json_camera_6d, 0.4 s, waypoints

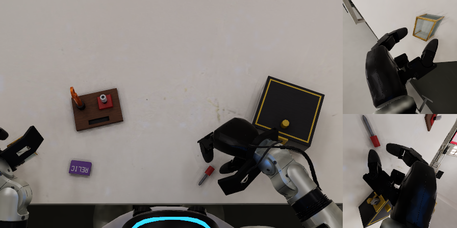R 99 106 853, -20 57 80, -78 -58 22, 23, tips 5 70 130, 3 102 127, -40 44 61. L -344 75 844, 21 18 96, 58 77 -27, 57, tips -6 -52 133, -7 -119 135, -41 -42 56. Camera 874, -1 -34 -94
{"right": {"position": [0.099, 0.106, 0.853], "rotation": [-0.590, 0.581, -0.561, -0.783, -0.581, 0.222], "gripper": 0.023, "thumb": [0.005, 0.070, 0.130], "index": [0.003, 0.102, 0.127], "middle": [-0.040, 0.044, 0.061]}, "left": {"position": [-0.344, 0.075, 0.844], "rotation": [0.787, -0.614, -0.055, 0.580, 0.768, -0.272], "gripper": 0.057, "thumb": [-0.006, -0.052, 0.133], "index": [-0.007, -0.119, 0.135], "middle": [-0.041, -0.042, 0.056]}}

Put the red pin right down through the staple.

{"right": {"position": [0.086, 0.122, 0.873], "rotation": [-0.574, 0.567, -0.591, -0.790, -0.572, 0.219], "gripper": 0.024, "thumb": [0.005, 0.069, 0.130], "index": [0.003, 0.103, 0.127], "middle": [-0.040, 0.044, 0.061]}, "left": {"position": [-0.344, 0.075, 0.844], "rotation": [0.787, -0.615, -0.055, 0.580, 0.768, -0.272], "gripper": 0.054, "thumb": [-0.006, -0.052, 0.133], "index": [-0.007, -0.120, 0.135], "middle": [-0.041, -0.042, 0.056]}}
